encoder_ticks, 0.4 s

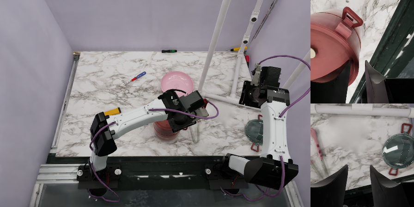R joints -15 68 74 -61 0 0, 259 -370 222, 54 -14 -83, -25 -97 0, 39. L joints -67 109 107 -70 0 5, 157 -56 178, 12 -29 -95, -95 -32 -2, 25. Camera -169 51 972, 49 -2 -87, -1 -100 1
1875,2818,2885,1349,2048,2048,39,1281,3293,3267,1248,2053,2100,25

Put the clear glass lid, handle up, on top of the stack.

1875,2818,2885,1349,2048,2048,38,1281,3346,3479,1079,2054,2100,26
